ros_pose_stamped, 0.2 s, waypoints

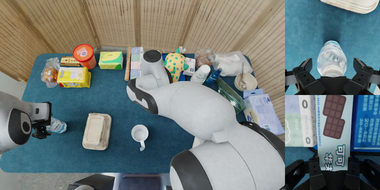R 591 27 31, -1 0 -100, 16 -99 -1, 46. L 313 464 121, -1 0 -100, -95 -31 1, 85. Camera 242 10 845, 36 5 -93, 15 -99 0
right_pose: {position: {x: 0.5907, y: 0.0267, z: 0.0313}, orientation: {x: -0.997, y: -0.078, z: 0.004, w: 0.003}}
right_gripper: {position: 0.0458}
left_pose: {position: {x: 0.3130, y: 0.4640, z: 0.1210}, orientation: {x: 0.810, y: -0.586, z: -0.004, w: 0.002}}
left_gripper: {position: 0.0848}

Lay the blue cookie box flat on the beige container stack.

right_pose: {position: {x: 0.5910, y: 0.0246, z: 0.0324}, orientation: {x: -0.997, y: -0.079, z: 0.004, w: 0.002}}
right_gripper: {position: 0.0057}
left_pose: {position: {x: 0.3134, y: 0.4621, z: 0.1241}, orientation: {x: 0.810, y: -0.586, z: -0.001, w: 0.001}}
left_gripper: {position: 0.0847}
